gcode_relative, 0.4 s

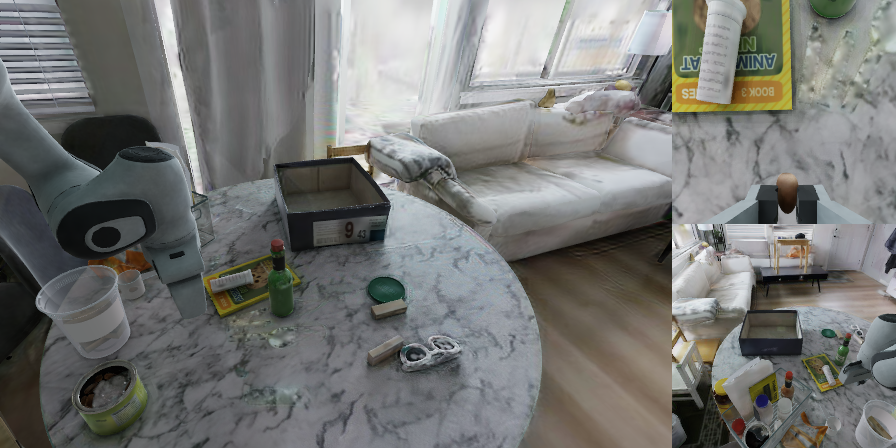R 443 -35 86, -1 2 -100, -38 -92 -1, 10. Camera 216 -516 568, 69 46 -56, 57 -82 3

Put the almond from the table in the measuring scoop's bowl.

G91 G1 X-4.4 Y46.8 Z-1.2 A0.0 B-0.3 C11.3 S6.3
